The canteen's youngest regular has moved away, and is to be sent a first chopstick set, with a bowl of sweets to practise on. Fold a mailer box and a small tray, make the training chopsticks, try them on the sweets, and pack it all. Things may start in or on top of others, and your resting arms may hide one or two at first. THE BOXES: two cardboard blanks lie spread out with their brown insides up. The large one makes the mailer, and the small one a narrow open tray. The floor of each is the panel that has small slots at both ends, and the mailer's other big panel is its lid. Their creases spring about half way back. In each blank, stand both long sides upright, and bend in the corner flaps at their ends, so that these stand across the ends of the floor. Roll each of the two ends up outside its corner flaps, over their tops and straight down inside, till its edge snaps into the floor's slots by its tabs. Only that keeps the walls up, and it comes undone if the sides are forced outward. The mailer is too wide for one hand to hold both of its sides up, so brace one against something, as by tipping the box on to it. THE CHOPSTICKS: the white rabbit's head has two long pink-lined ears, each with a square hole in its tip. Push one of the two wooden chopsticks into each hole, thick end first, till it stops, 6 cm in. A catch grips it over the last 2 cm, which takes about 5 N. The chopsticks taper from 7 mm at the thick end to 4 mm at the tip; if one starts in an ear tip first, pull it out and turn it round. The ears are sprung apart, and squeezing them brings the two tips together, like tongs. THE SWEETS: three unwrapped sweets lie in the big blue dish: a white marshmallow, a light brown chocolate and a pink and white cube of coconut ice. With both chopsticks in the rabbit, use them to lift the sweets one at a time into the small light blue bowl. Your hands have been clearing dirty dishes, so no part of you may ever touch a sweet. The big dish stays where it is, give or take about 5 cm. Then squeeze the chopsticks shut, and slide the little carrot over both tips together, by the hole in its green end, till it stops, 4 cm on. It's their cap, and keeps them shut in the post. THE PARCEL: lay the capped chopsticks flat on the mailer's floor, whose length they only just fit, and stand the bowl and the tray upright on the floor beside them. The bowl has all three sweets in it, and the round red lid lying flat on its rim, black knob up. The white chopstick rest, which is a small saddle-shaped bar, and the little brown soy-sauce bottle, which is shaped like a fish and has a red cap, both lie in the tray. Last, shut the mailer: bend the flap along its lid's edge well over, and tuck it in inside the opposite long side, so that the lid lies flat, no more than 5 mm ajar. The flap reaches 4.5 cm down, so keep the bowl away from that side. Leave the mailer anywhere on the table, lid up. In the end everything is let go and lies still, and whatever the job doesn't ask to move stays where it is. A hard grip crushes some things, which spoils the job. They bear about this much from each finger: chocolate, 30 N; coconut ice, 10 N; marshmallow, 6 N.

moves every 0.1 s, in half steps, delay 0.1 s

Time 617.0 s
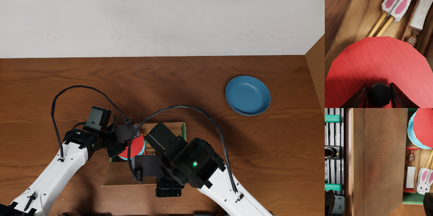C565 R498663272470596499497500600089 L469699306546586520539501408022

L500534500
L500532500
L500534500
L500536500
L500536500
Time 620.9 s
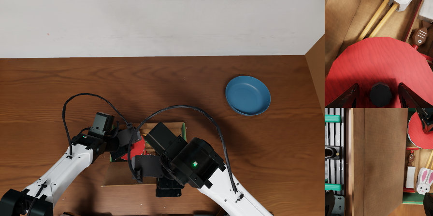C565 R498663272470596499497500600089 L469709306547586521539501408039

hold
L499488499
L499476499
L500458500
L500440506
L503416514508500497500
L504392521514500497500
L507382524517500494500
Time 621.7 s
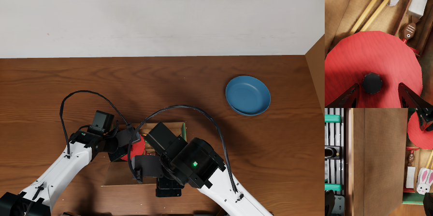C565 R498663272470596499497500600089 L468705303544588514539495408039

L506384523517500494500
L504414518516500496500
L504440516513500496500
L501460510510500496500
L501464510508500497500
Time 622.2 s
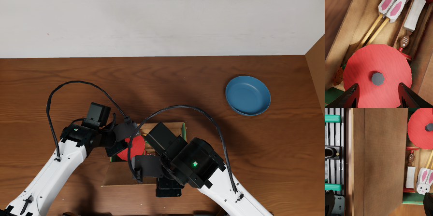C565 R498663272470596499497500600089 L469693304545588517539497408039

L501464510508500497500
L501464510511500497500
L503466511511500497500
L501466510511500497500
L501466510511500497500
L501466510511500497500
L501466510511500497500
L501466510511500497500
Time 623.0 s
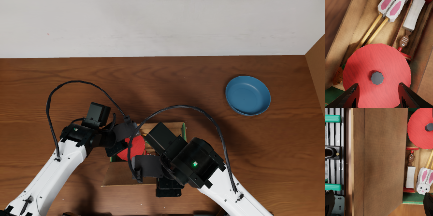C565 R498663272470596499497500600089 L468693304545588517539497408039

L501470510508500497500
L501478507506500497500
L500492503
hold
hold
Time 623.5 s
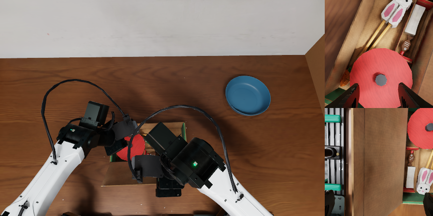C565 R498663272470596499497500600089 L469690306546586520539501408039

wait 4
L501496499
L501496499
hold
hold
R501510499 L476498496491488480508
R501522499 L450496493481476459508
R503532497 L431500485473466445500
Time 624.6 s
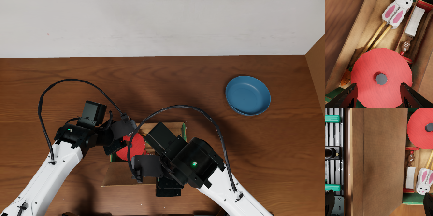C565 R498664272470596499497500600089 L466688306549584522543498410045

R504532496 L435512472464466436500
R506528494 L443512466464468431508
R507524493 L446506469466466427508
R507524493 L446506472467468425500
R506524494 L445508476469468424500
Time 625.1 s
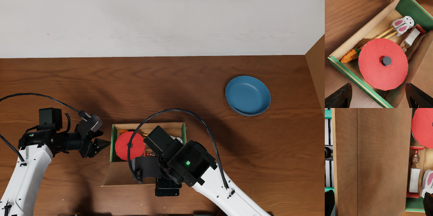C565 R498672272471596498497501600089 L448686305571565527560464429054

R507526496 L443508480471468424500
R507526496 L442504485474466427500
R507526496 L438502489479464428500
R507524496 L431500496484460431500
R506518503 L451498507500472458500
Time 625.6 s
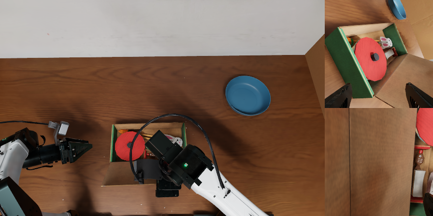C565 R498680272471596498497502600089 L434687299587535535547420463054

R506512511 L472500517514486483500
R503490537503500497500 L493496513514494494500
R503474559503500494500 L496502507506496494500
R497458582503500492500 L497508503501496493500
R495448591506498494500 L497508503500498494500
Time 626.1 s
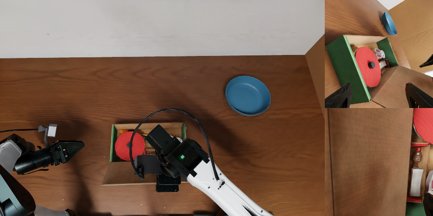C565 R498681277474597496497503600090 L430686301587524543541417463054

R496454595507498496500 L496510501499498493500
R499460598508496497500 L496510501497496494500
R502474598510496499500 L496512501497496494500
R502486598508496500500 L496510501497496494500
R505502595507498499500 L496510501497496494500
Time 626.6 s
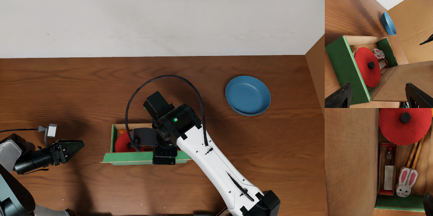C565 R496674295476597497497503600090 L430685301587524543541417463054

R503516593 L496510501497496494500
R503526588 L496510501497496494500
R503530588 L496510501497496494500
R502540581506498506500 L496510501497496494500
R500548574504498510500 L499510501497498494500
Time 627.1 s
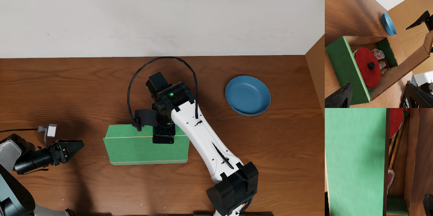C565 R496680312477597497497502600090 L430686301587523543541416463054

R503558554503498508500 L500508500
R504568538 L501506499
R506566525 L501504499
R507560518494498497500 L501504499
R509540511 L501504499
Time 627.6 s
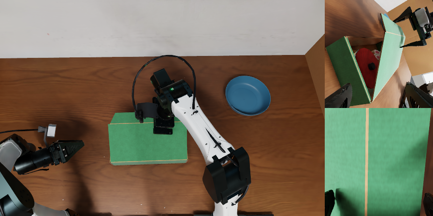C565 R495691322473596501496498600090 L429686301587522544540416464054

R509524506 L500504497
R510514504 L500504497
R510514504 L501502499
R510514504 L503502497
R510514504
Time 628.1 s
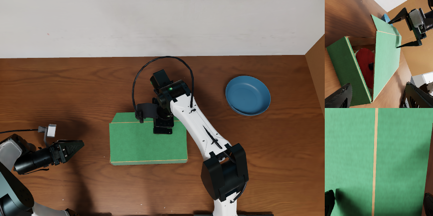C565 R495694323473596499495499600090 L429687301587522544540416464054

R510514504
R510514504
R508512503
R507508501
R503504500
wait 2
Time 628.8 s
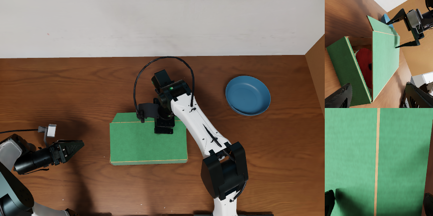C565 R496695324473596498496500600090 L429687301587522544540416464054

hold
hold
hold
hold
L516506507
L533512515
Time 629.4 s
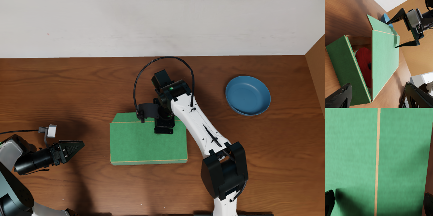C565 R496695324473596498496500600090 L430687301587522544540416463054

L545510520
L551498520490498493500
L550496518486496489500
L552498515480496486500
L552498513474496483500
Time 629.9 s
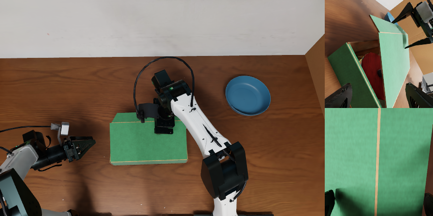C565 R496695323473596498496501600090 L437693306586523545544423454054

L552498513472496483500
L550500513470496485495
L547502513470494487495
L531502508473494490500
L525504508473492493500
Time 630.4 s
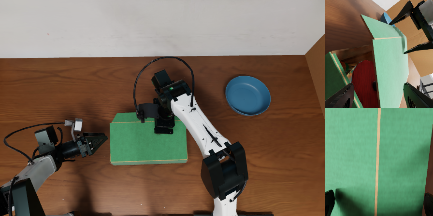C565 R496695323473596498496501600090 L448695310588520543540420456050

L523502514483492497500
L524502515489494500500
L516504513487494499500
L513506513489494500480
L511508514492494503480
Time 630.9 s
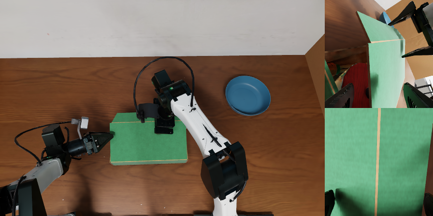C565 R496695324474596498496500600090 L452695311589520542538416460045

L514510514492494503490
L514512514493494501500
L514514514493494501500
L509514511490494501500
L501510510492494503500
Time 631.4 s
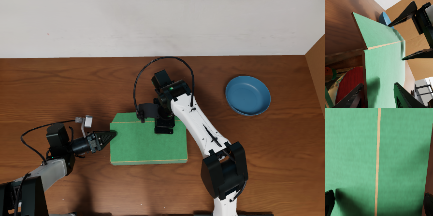C565 R496695324474596498496500600090 L455695313589520542537416461030

L499506510496494504500
L499506510497494503500
L499504510497494503500
L500504508497494503500
L499506507497496503500
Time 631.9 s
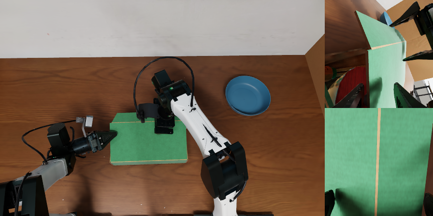C565 R496695324474596498496500600090 L456696313588521542537415463030

L499504507499496504500
L500504508
L500504508
L499502510501496504500
L499502510501496504500
L500502508
L500504508
L500504508
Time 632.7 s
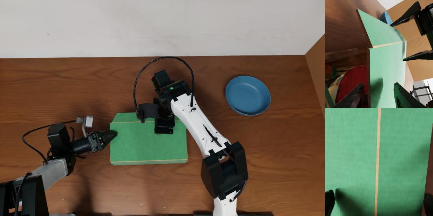C565 R496695324474596498496500600090 L456696313588521542537415464030

L500504508
L499504507
L499504507
L499504507
L499504507
L499504507
L499504507
L500502506
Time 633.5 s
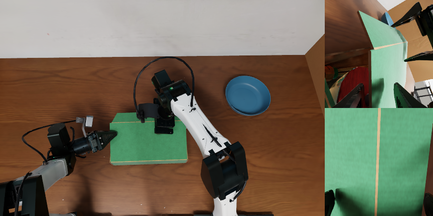C565 R496695324474596498496500600090 L455696313588522543538415464030

L501500504
hold
hold
hold
hold
L500498503500500500495
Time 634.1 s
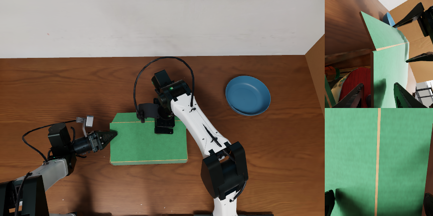C565 R496695324474596498496500600090 L456696314587522543540415464030

L499498501500500500495
L499498501500500500494
L499498501500500500494
L499498501500500500494
L499498501500500500494
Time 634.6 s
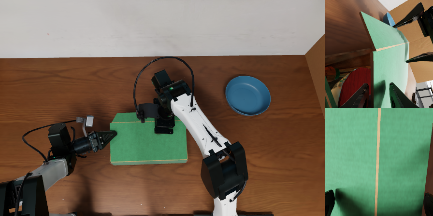C565 R496695324474596498496500600090 L456696314587522543540415464020

L499498501500500500494
L499498501500500500494
L500498503501500501495
L500496503503500500495
L500496503503500500495
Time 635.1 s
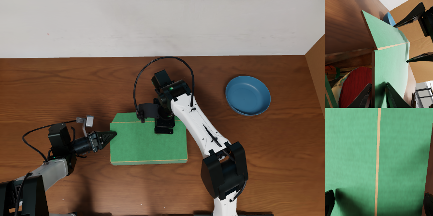C565 R496695324474596498496500600090 L456697313587523543539415465013

L500496503503500500495
L499498504504500501507
L499498504
L499498504
L499498504
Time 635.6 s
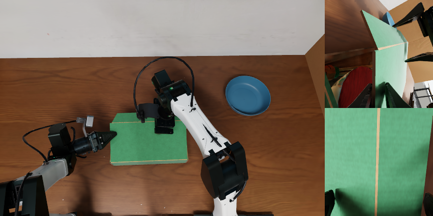C565 R496695324474597499496500600090 L456697313588522543538414466012

L499498504
L499498504
L499498504
L499498504
L499500504
L499500504
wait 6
R499470499
R497442500
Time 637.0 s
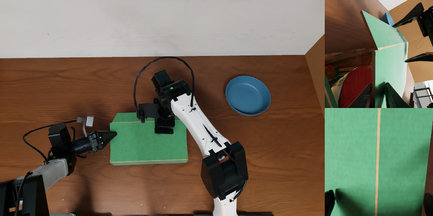C565 R496695323474597498496501600090 L456696313588522543538415465012

R470432502503500508500
R445434499504500518500
R421456492503502525500
R404470481500502528500
R408478479497502525500
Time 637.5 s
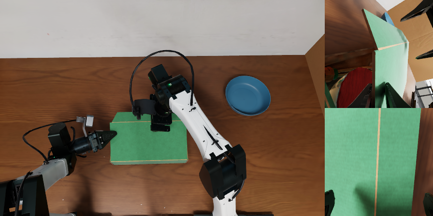C565 R490687323468595499495499600090 L456696314588521543538416462012

R411480473494504525500
R408484473494504528500
R414488473492504525500
R431506468489504520500
R441520475490504518500
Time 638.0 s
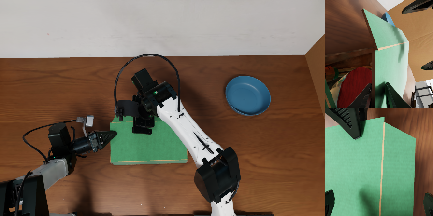C565 R473685321453588501496496600090 L456696313588521543539416463012

R463538477484504510500
R479540479477502506500
R487542484475502503500
R489546489472500503500
R490542482476500504500
